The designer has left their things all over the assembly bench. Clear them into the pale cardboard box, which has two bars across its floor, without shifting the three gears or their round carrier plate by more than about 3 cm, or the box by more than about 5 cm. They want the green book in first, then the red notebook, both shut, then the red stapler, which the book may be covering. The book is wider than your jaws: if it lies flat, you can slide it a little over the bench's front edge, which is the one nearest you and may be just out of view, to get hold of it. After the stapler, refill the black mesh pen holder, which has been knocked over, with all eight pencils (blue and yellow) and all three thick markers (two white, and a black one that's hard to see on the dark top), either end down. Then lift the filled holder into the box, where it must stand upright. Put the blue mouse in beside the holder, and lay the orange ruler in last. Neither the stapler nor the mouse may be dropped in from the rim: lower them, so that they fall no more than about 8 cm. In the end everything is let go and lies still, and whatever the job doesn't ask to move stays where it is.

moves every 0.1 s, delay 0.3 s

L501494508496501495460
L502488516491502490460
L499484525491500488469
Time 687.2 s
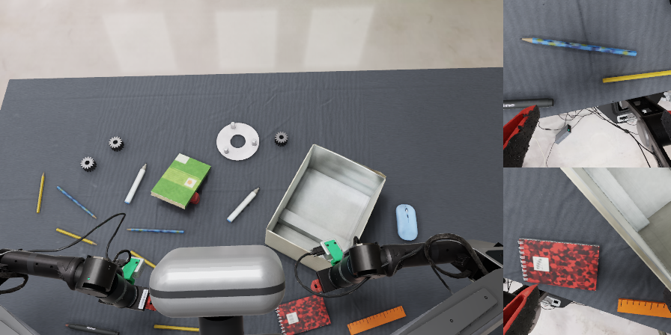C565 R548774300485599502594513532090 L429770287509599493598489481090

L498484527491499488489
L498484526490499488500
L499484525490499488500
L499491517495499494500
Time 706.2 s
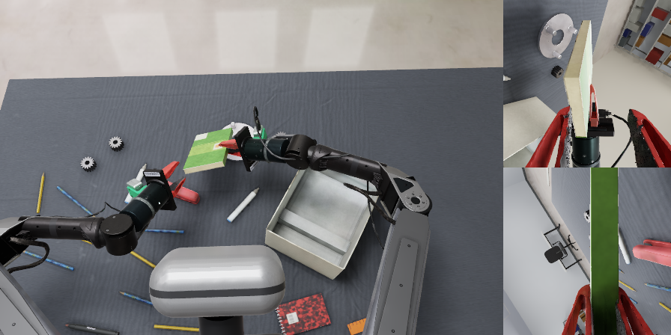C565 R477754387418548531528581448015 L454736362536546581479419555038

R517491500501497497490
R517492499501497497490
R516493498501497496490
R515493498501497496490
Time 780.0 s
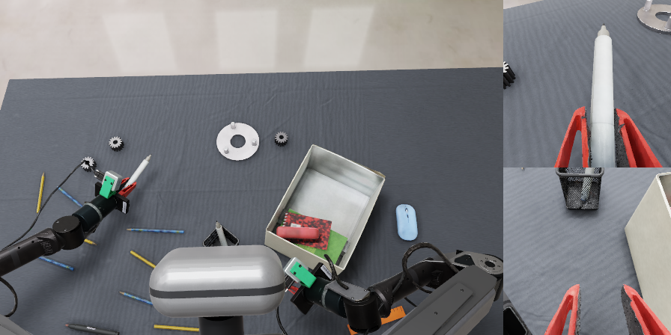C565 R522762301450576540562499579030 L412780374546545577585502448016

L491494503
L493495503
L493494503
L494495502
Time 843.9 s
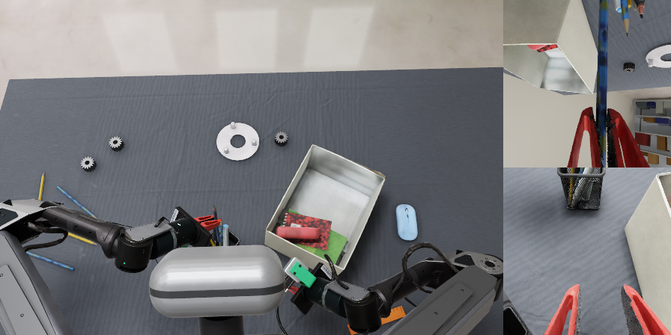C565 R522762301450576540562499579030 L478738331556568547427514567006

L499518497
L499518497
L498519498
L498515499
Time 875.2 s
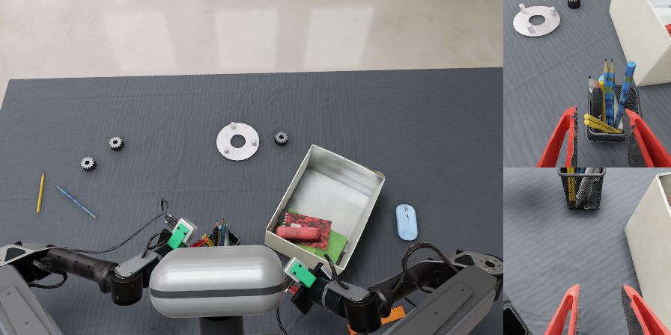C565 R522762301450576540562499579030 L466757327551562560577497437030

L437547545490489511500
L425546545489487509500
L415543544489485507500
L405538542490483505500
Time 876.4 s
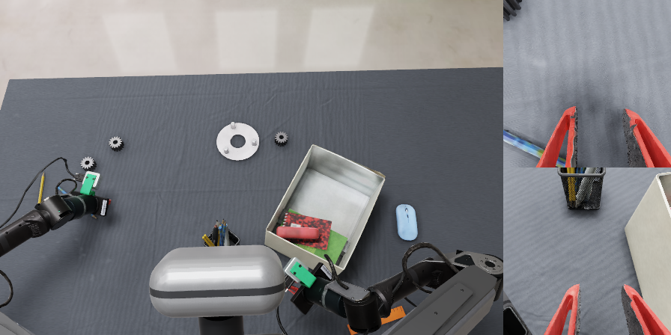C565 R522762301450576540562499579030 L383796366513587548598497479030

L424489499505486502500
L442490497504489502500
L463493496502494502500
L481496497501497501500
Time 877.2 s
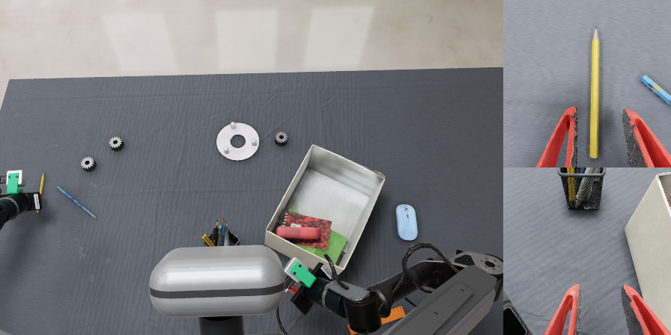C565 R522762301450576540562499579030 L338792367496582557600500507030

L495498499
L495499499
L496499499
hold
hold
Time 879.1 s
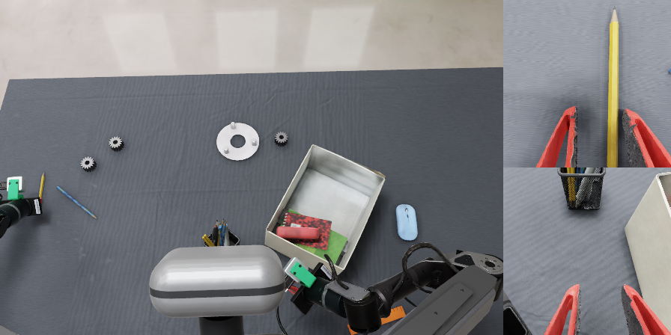C565 R522762301450576540562499579030 L335800366494581558600500509030

L506504501499501499483
L506503500499501499494
L506503501500501499494
L505503501500501499494
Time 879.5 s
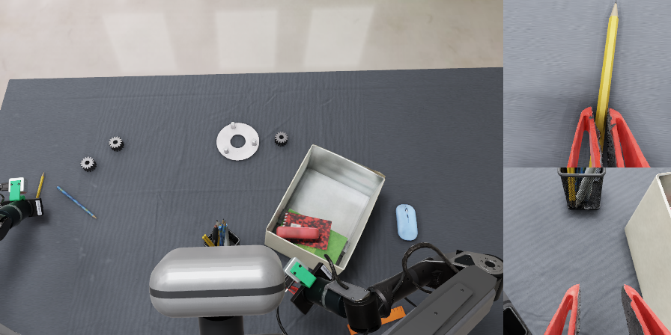C565 R522762301450576540562499579030 L335801366494581558600501509006

L504479500
L504455499
L507445499501507503494
L502447498503513507494
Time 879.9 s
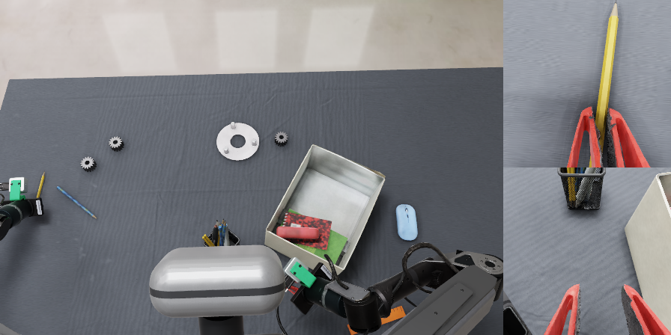C565 R522762301450576540562499579030 L336801366495582558600500508006

L507456494503516508494
L511460493502516507494
L511460494502517508494
L511459495502516508494
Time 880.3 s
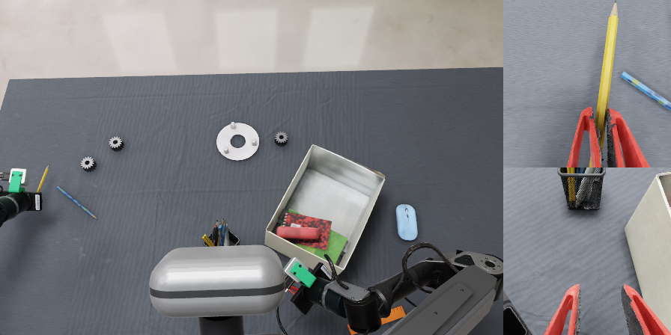C565 R522762301450576540562499579030 L343786366500582557600505493006

L512459494502516507494
L512459494502517507494
L512459494503517507494
L512460495503516507494
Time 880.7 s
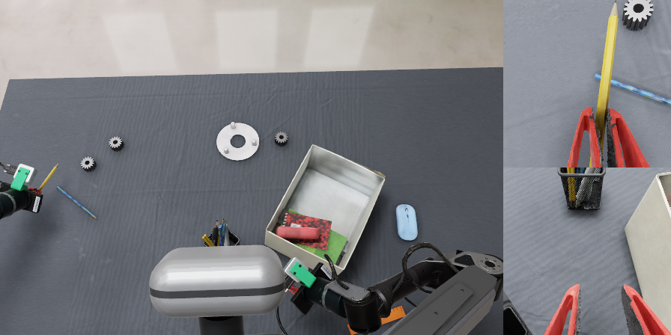C565 R522762301450576540562499579030 L350773364505582556594516468006

L513460495502516507494
L514460495502517507494
L515459495503517507494
L515459495503517506494
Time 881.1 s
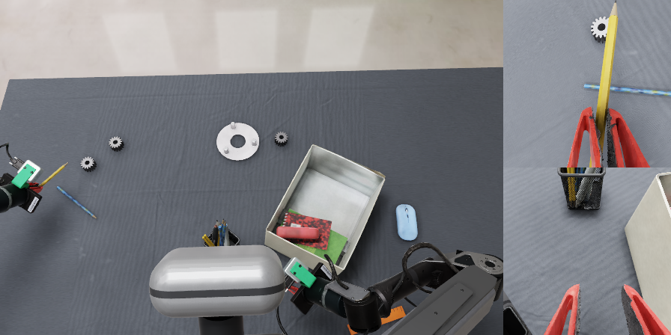C565 R522762301450576540562499579030 L357761361511583555580525446006

L515460495502517506494
L515460495502517507494
L516460496503517507494
L518460496503518507494
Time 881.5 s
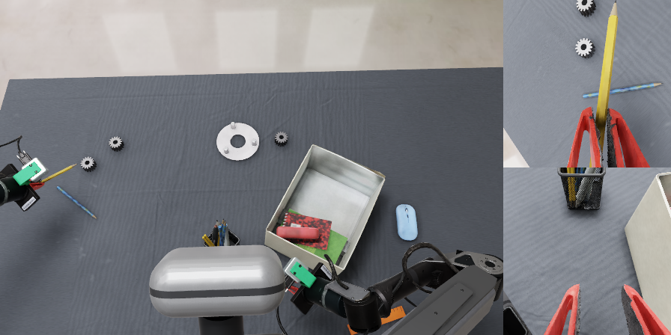C565 R522762301450576540562499579030 L364748359516584552561532428006

L512473499502511504494
L506486502502504501494
L501495501
L499498499
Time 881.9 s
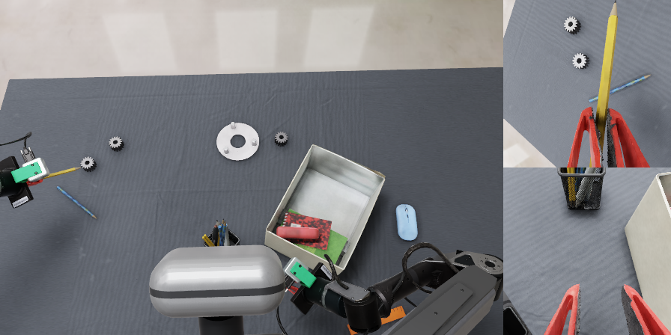C565 R522762301450576540562499579030 L370735357519585548540538417006

L499498499
L499498499
hold
hold
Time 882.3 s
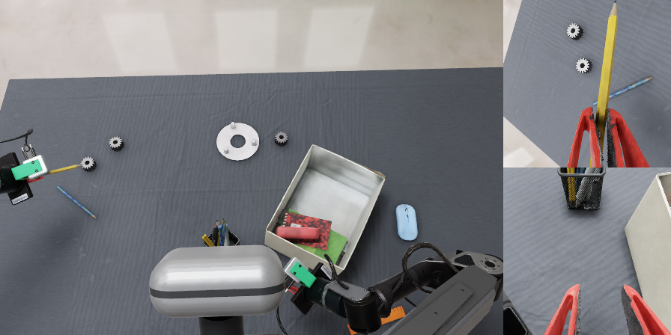C565 R522762301450576540562499579030 L371733358520585549539539416006

L505500501501503502494
L521502504502512508494
L544505507504524515494
L571508509507537522494
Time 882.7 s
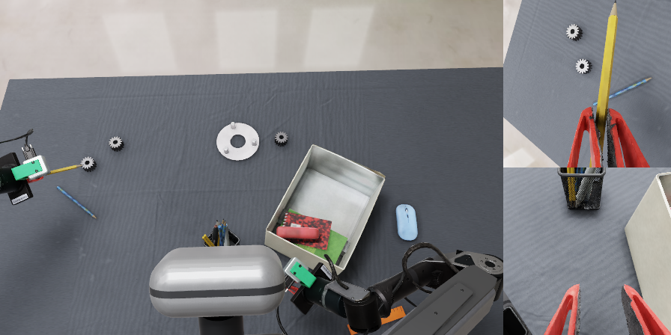C565 R522762301450576540562499579030 L371733358520585549538539416006

L592509507510548527494
L607510500513556530494
L617509491516560530494
L624507479519563529494
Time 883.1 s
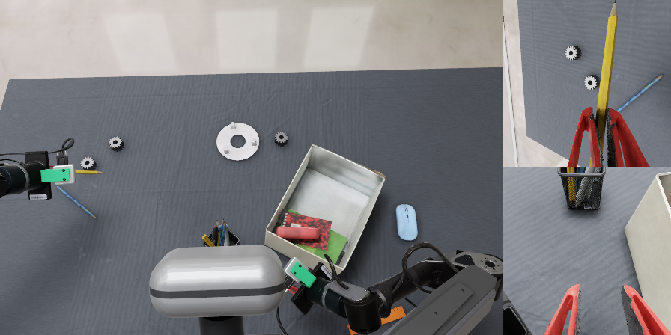C565 R522762301450576540562499579030 L387734360516586549495550414006

L625504466522564526494
L620500453523561521494
L608498444523557517495
L592495440522551513495
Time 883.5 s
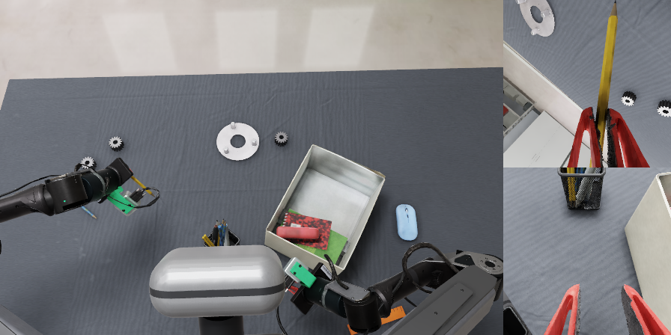C565 R522762301450576540562499579030 L429736358521581555418545465006

L574494442519542508495
L554494451515531504495
L532497468509519502495
L515500484503509501495
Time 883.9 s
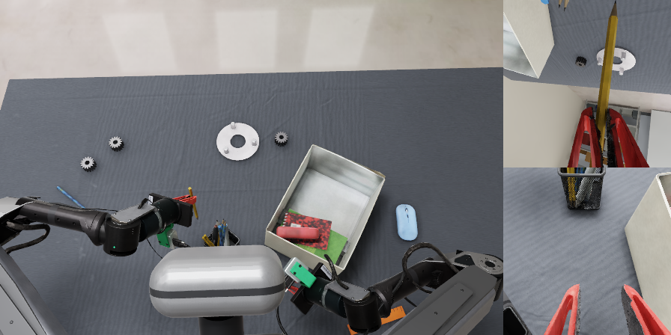C565 R522762301450576540562499579030 L467734340543570556412520542006

L505501495
L502501499
hold
hold
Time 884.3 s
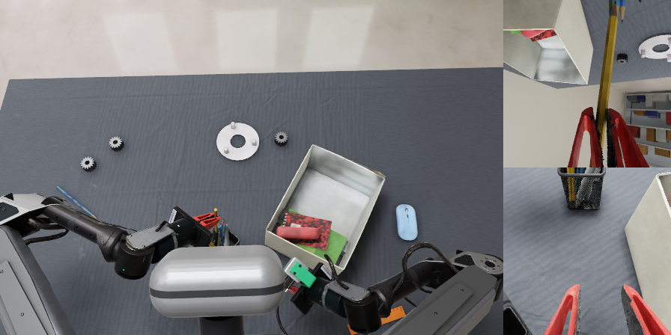C565 R522762301450576540562499579030 L478732330553566553423512563006

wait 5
L500505499
L500511499
L500517498
L500518497
L500518496
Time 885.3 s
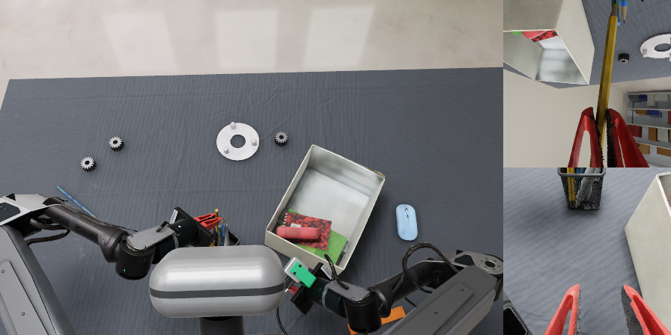C565 R522762301450576540562499579030 L479733330554566553424511564006

L499518497
L499515497
L499515497
L499516499
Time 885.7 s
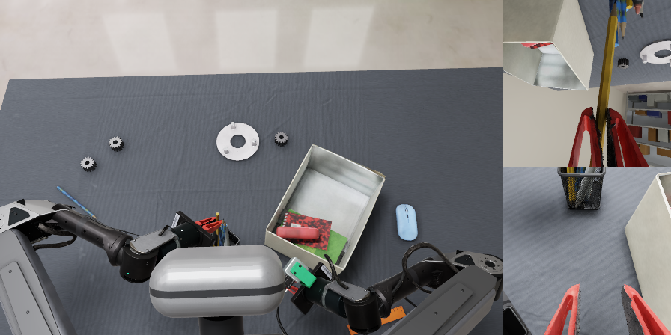C565 R522762301450576540562499579030 L479739330554566553424511564006

L498518498
L498518498
L498518499
L498518500
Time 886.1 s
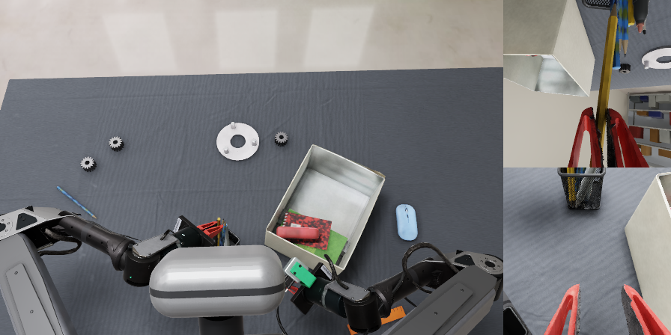C565 R522762301450576540562499579030 L479745329554566552424511565006

L497516500
L497516500
L497516500
L497518500
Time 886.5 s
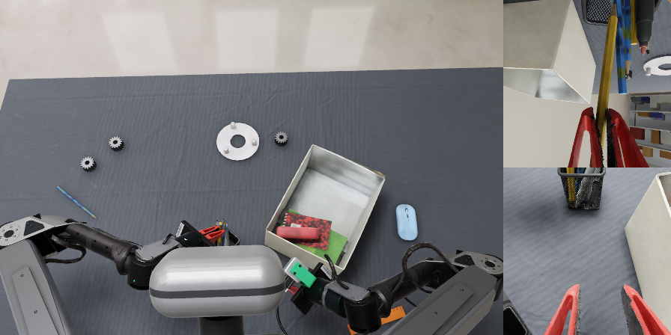C565 R522762301450576540562499579030 L480750328555566552425511565006

L496519500
L496519500
L496519500
L496516500
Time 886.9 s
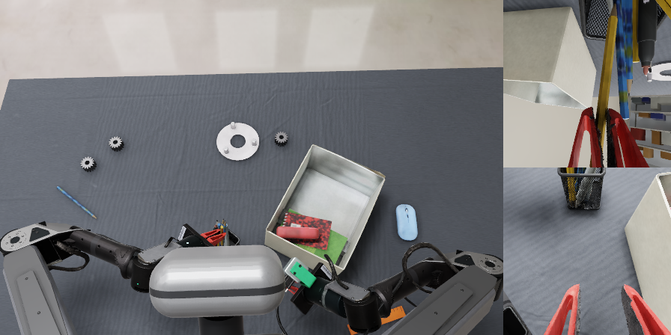C565 R522762301450576540562499579030 L480756328555566552425511565006

L496516499
L496516500
L496518500
L496519500
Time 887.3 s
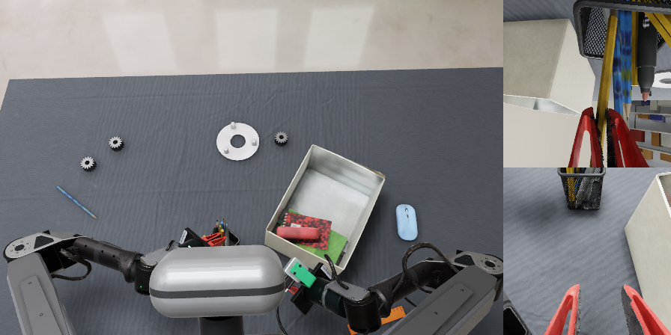C565 R522762301450576540562499579030 L480761327555566552425511565006

L496519500
L496519500
L496516500
L496512500
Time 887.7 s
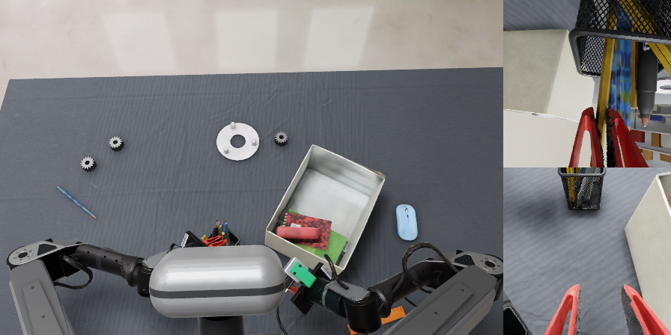C565 R522762301450576540562499579030 L480767327555566552425511565005

L496509500
L496506501499499501518
L496504502499499501518
L496502502500499500513
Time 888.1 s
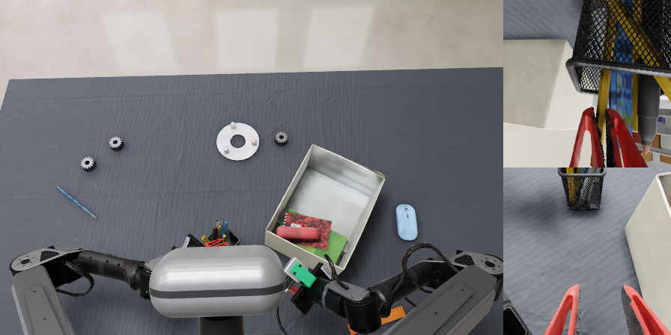C565 R522762301450576540562499579030 L480771326555566552425512565005

L496502502
L488481494
L480460487
L475447496498493503511
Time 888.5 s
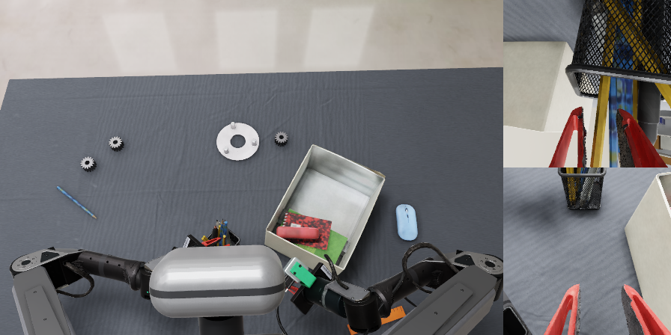C565 R522762301450576540562499579030 L480772326555566552425512565021

L472448511496487507511
L485463514500492505506
L498477510504499501500
L501495501
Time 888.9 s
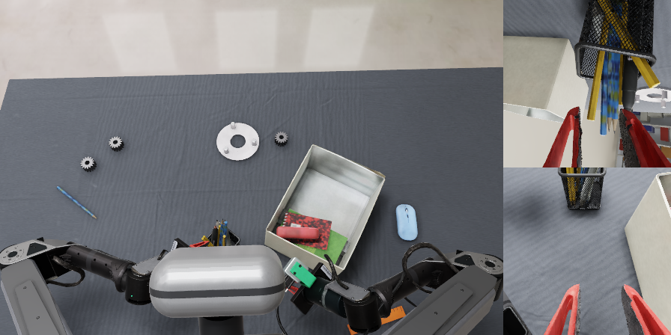C565 R522762301450576540562499579030 L472761322548572550419515557028

hold
hold
L490481504497493501500
L479464509494485502500
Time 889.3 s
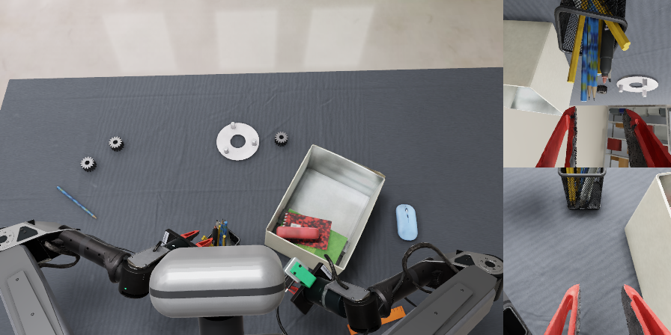C565 R522762301450576540562499579030 L470754325544572554416511553031

L485464513500490502500
L496479510504498501500
L500496502
hold
L498502503499498500500
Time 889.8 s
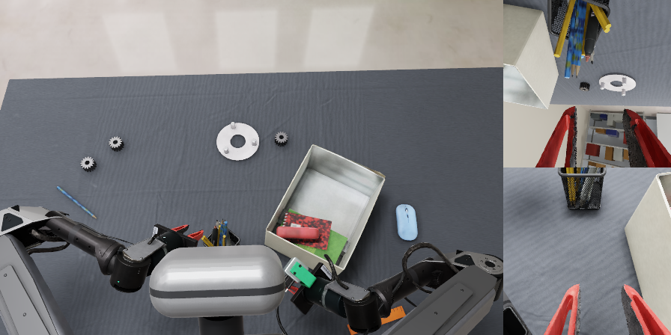C565 R522762301450576540562499579030 L464745327536576554410513541031

L492508514497493501500
L482516529494485501500
L470526543492478500500
L455535551489471501500
L438543554487466501500
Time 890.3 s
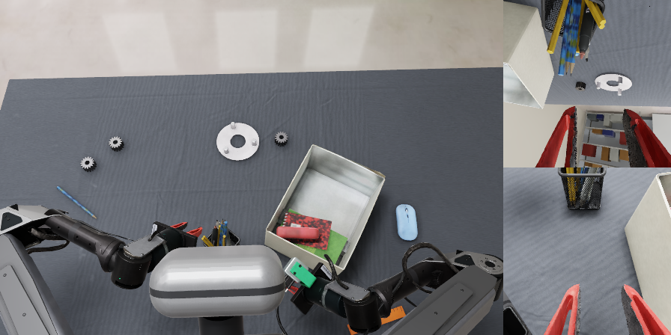C565 R522762301450576540562499579030 L463746330532577555408513536031

L424548552487463501500
L409553545487461502500
L398555535487460503500
L393554523488461503500
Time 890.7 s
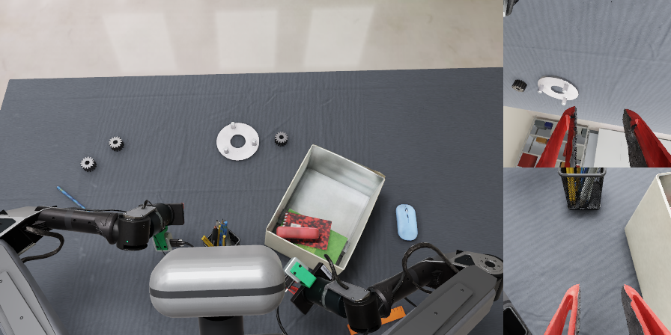C565 R522762301450576540562499579030 L446759349512585552401516497031

L394550512489463504500
L400543501491467504500
L414534494493472504500
L431525490495479503500
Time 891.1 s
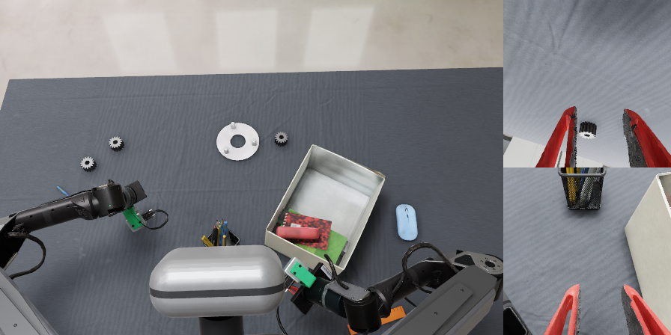C565 R522762301450576540562499579030 L409778361487592537416510447031

L456516492497487502500
L479508495499494501500
L493503498
L497501499
